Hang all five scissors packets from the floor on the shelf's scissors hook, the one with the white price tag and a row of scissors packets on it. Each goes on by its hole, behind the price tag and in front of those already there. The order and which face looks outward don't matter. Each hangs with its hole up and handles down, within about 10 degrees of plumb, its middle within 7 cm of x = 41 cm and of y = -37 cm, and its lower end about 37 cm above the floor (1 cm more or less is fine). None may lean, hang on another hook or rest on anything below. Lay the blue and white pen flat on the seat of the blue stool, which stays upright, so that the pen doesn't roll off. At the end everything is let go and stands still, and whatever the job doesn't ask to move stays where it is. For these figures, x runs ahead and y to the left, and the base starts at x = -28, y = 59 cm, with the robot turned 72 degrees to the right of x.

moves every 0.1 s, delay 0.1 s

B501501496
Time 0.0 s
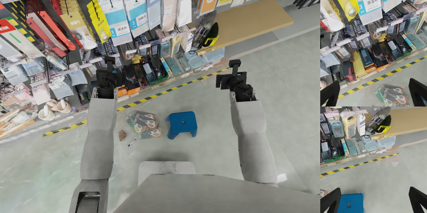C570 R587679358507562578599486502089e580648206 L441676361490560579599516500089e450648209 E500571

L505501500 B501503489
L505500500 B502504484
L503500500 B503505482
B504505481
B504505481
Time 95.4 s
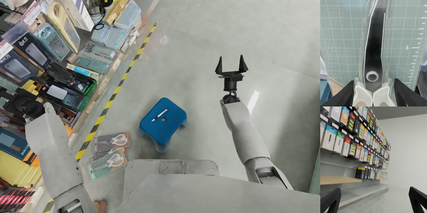C570 R581659372493446584599486499089e582649225 L333661319412528539541501591051e441650207 E500571

L495504498
L495505499
L495506499
L497504500
L498503500
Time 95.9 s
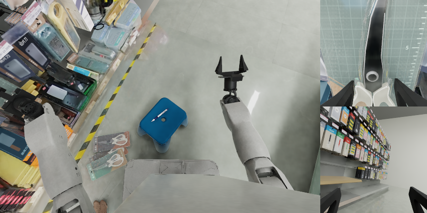C570 R581659372493446584599486499089e582649225 L332662318412528540541501591051e440650207 E500571

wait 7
L499502501
L498503501
L497504502
L497503501
L496503502
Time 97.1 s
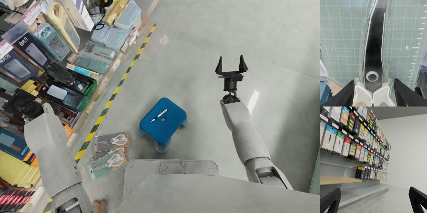C570 R581659372493446584599486499089e582649225 L331664319412528539541501591051e440650208 E500571

L496502502
L495503502
L495503502
L494505502
L494505503
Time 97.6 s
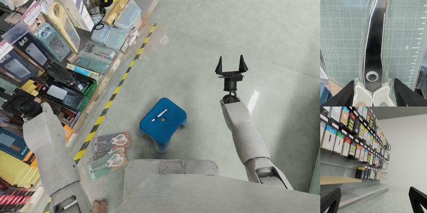C570 R581659372493446584599486499089e582649225 L328665320412528539541501591051e438650209 E500571

L496504502
L498501501
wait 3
L499502501
L497502502501500501490
L492503504502500502490
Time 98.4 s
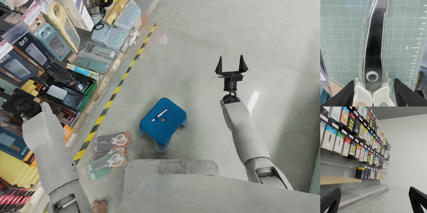C570 R581659372493446584599486499089e582649225 L327666320412528539541501591051e437649210 E500571

L489504505502500503490
L483504507501500505490
L480504509501500506490
L486502507501500504490
L488501506501500503490
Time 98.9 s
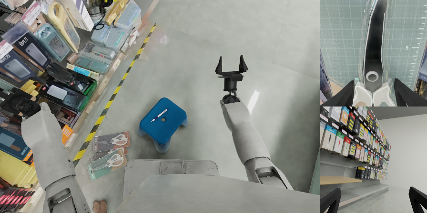C570 R581659372493446584599486499089e582649225 L320668323411521540541500591051e433648214 E500571

L489502506501500504490
L488503506501500504490
L492502504
L494501504500500502490
L494501504500500502490
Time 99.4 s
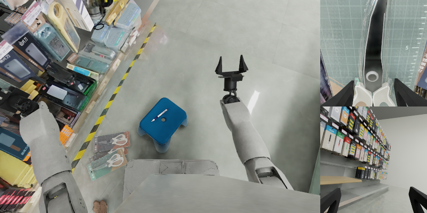C570 R581659372493446584599486499089e582649225 L315668325410516540541500591051e430647217 E500571

L493502504501500503490
L493501504
L493502503500500502490
L494501504500500502490
L496501503
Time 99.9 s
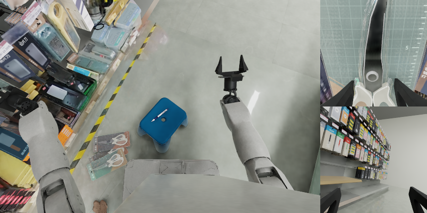C570 R581659372493446584599486499089e582649225 L312669327409512540541500591051e427647220 E500571

hold
hold
hold
hold
L500500500500500501517
L500500500500500501517
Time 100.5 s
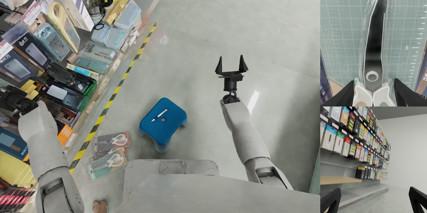C570 R581659372493446584599486499089e582649225 L311669327409511540540500591052e427646221 E500571

L500501500500500500514
L501504499
L502504499
L501503500
L500503499
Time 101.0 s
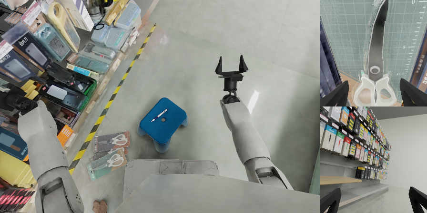C570 R581659372493446584599486499089e582649225 L310667327409510540541500591066e427646221 E500571

L503503498
L507503497
L514503494
L521505489
L530511483
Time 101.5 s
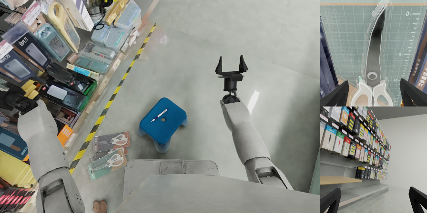C570 R581659372493446584599486499089e582649225 L313665327409509540541499591066e428647219 E500571

L535513480498500498500
L526510485498501497500
L524509484498501497500
L527509481498500496500
L531508477498500496500
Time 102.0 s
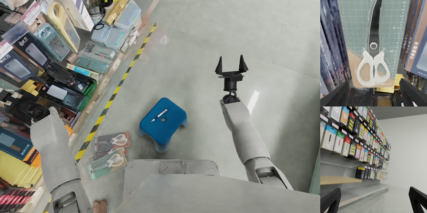C570 R581659372493446584599486499089e582649225 L326669320410513541541500591066e438650209 E500571

L522510484498500496500
L523513483498500496505
L526511481498499495505
L532507478498500495500e528501477
L522510483498500496500
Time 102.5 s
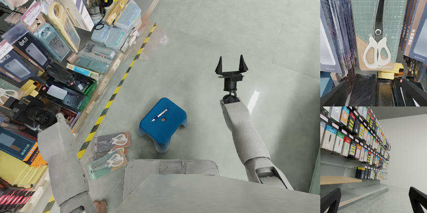C570 R581659372493446584599486499089e582649225 L338670312411519540541500591070e446650200 E500571

L523512483498500496500
L526511481497500496500
L531507477498500496500
L521508483498500497500e507497477
L523512483498500496505e506496476
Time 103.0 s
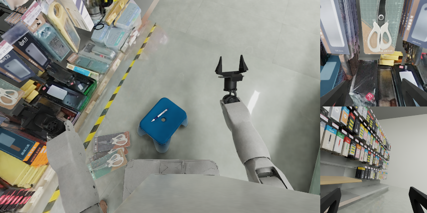C570 R581659372493446584599486499089e582649225 L350673304412526540541499591070e456650191 E500571

L526510481497500496505
L527506475497499496500
L520507483498500497500
L523510484498500496500e508494478
L526510480498500496500e507493474
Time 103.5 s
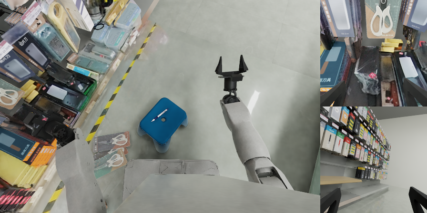C570 R581659372493446584599486499089e582649225 L362677296414533539541500591074e462647181 E500571

L530508476498500496500
L518507481498500497500
L520511482498499495500
L525512481498499495500e508492479
L530512480498499494500e508490476
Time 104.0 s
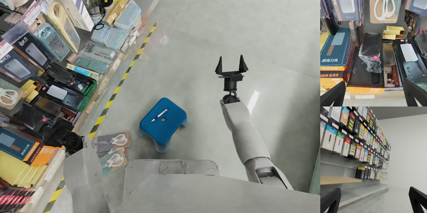C570 R581659372493446584599486499089e582649225 L373680288416539538541499591074e467644172 E500571

L527521477497499493505
L522526477497498492505
L521526479498497492500
L520529482499497491500e505495489
L518534482499496491500e500496490
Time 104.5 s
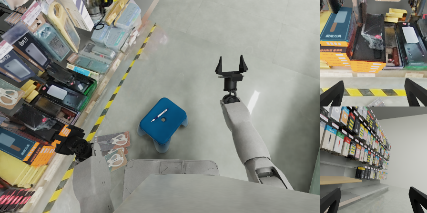C570 R581659372493446584599486499089e582649225 L385688280421550534538497592078e472640165 E500571

L517536482498497491500
L507521488498497495500
L507522488499497494500
L513529487499496492500e497499496
L517536484499495490500e496499495
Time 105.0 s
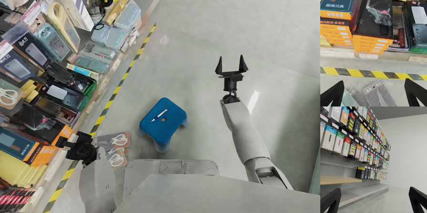C570 R581659372493446584599486499089e582649225 L391701274426561529532494594078e474639162 E500571

L510523488499497494500
L506521488499497494500
L508527486500495492500
L514535485500494489500e497501498
L517538484499494488500e494501498
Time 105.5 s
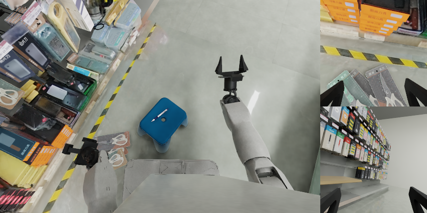C570 R581659372493446584599486499089e582649225 L396715267434571523524491597078e474639162 E500571

L516535486499495489500
L508531485499494491500
L509533484500492490500
L514534489501492488500e492504503
L514531492501493489500e485504500
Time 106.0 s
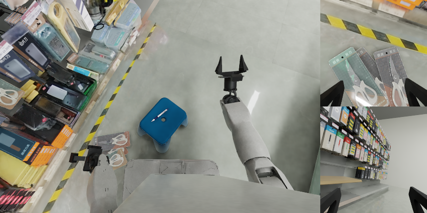C570 R581659372493446584599486499089e582649225 L404733259448584515508487599078e474639163 E500571

L509531490500494490500
L499531485499491491500
L503526490500493492500
L508527495501492490500e486506506
L511532495501490486500e482507508
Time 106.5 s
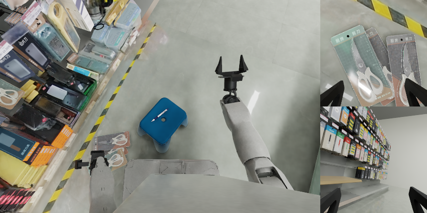C570 R581659372493446584599486499089e582649225 L406746254460591510495487599078e471641166 E500571

L502523494500494492500
L491519494500493494500
L498525496501490490500
L503522498501492491500e484506508
L502517502501494493500e480505506
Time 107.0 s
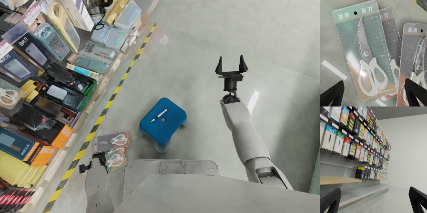C570 R581659372493446584599486499089e582649225 L409760250478597506475489596078e466644171 E500571

L498517501500494493500
L489519493499492494500
L494512498500495496500
L500509503501496496500e485502503
L500509503501496495500e483502502
